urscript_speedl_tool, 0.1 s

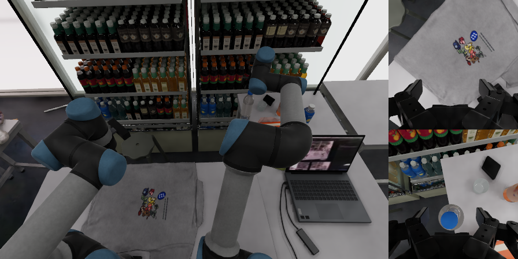R 311 729 903, 6 92 39, 98 1 -18, 73. L -311 664 390, -1 100 1, 74 1 -68, 85. Camera 987, -2 77 64, 100 2 0

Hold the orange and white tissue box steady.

speedl(in_tool([0.020, 0.007, 0.025, 0.04, 0.06, -0.02]), a=5) # right
rq_move(37) # right
speedl(in_tool([0.000, 0.000, 0.000, 0.00, 0.00, 0.00]), a=5) # left
rq_move(0) # left
